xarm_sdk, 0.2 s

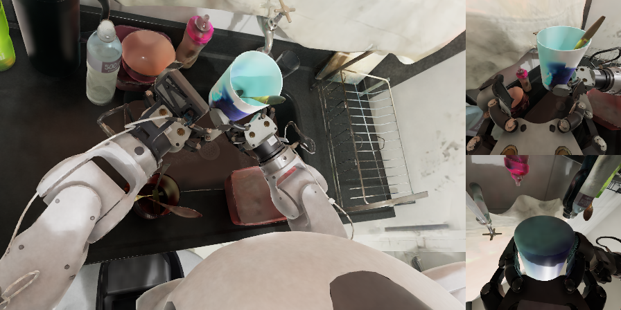R 407 -68 220, 83 56 5, -54 81 -24, 97. L 374 12 276, 67 -74 2, -73 -67 -7, 120. Camera 146 201 720, 24 -44 -86, -11 -90 43
right.set_servo_cartesian([407.4, -68.0, 219.7, -78.3, 75.8, -44.4])
right.set_gripper_position(681)
left.set_servo_cartesian([373.9, 12.2, 275.8, -74.4, -85.5, -153.1])
left.set_gripper_position(847)

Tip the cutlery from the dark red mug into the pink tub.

right.set_servo_cartesian([370.7, -123.8, 211.5, -84.9, 68.0, -57.1])
right.set_gripper_position(392)
left.set_servo_cartesian([382.4, 39.2, 235.6, -50.8, -83.9, -186.1])
left.set_gripper_position(556)
